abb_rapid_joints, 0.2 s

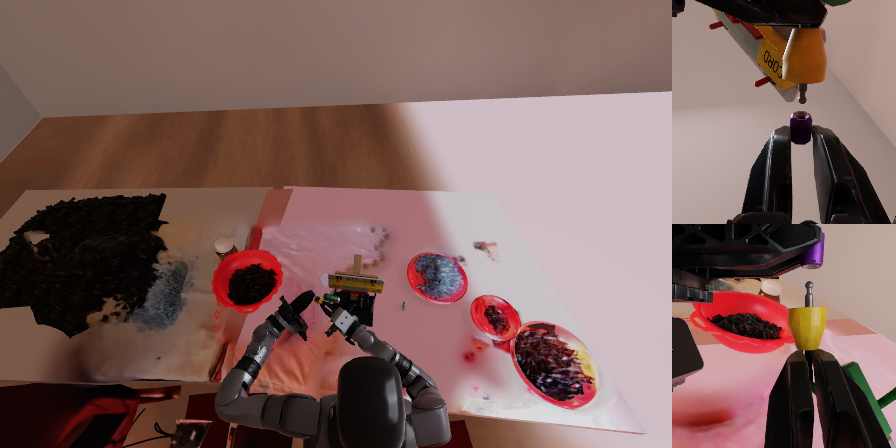R joints -39 -12 43 -11 16 22 -3, 313 116 193, 62 79 -1, 76 -59 29, 4. L joints -17 72 -27 -3 83 20 44, 314 152 245, 64 -70 31, 77 55 -33, 11. Camera -116 58 1077, 65 3 -76, 6 -100 1
T_ROB_R: MoveAbsJ [-39.4,-12.0,42.6,-10.9,15.8,22.5,-3.2], vmax, fine, tool0;
T_ROB_R: g_MoveTo 4.1;
T_ROB_L: MoveAbsJ [-16.7,72.3,-27.0,-2.6,83.2,19.6,44.5], vmax, fine, tool0;
T_ROB_L: g_MoveTo 11.0;

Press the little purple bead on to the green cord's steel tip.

T_ROB_R: g_MoveTo 0.0;
T_ROB_L: MoveAbsJ [-16.6,72.1,-27.4,-2.5,83.3,19.4,44.5], vmax, fine, tool0;
T_ROB_L: g_MoveTo 0.0;
